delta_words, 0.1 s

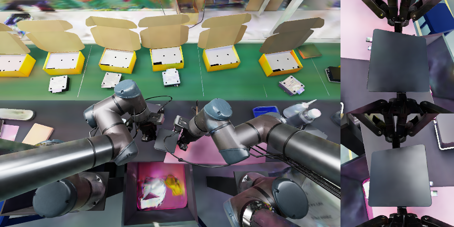R 43 679 135, -35 92 -15, 28 26 92, 0. L -79 679 158, 21 92 -32, -27 -26 -93, 0. Camera 750, 0 92 39, 100 0 0

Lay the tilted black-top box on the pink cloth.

R right 19 down 3 near 5 ccw 1 close 1 L right 29 down 4 near 8 ccw 1 tipright 1 close 1
